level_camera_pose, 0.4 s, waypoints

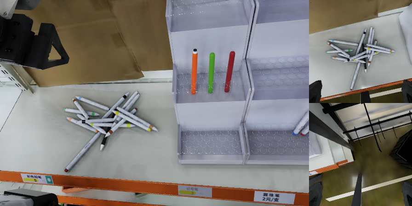R 415 248 66, 16 90 42, 92 2 -39, 90. L -248 249 303, 14 89 42, 95 0 -32, 89. Camera 550, -14 81 57, 98 18 0
R604562266516590542592502461090 L438562326514589542595500468089

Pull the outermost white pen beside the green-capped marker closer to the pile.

R604562266516589542592502461090 L439563325517590540593500462089
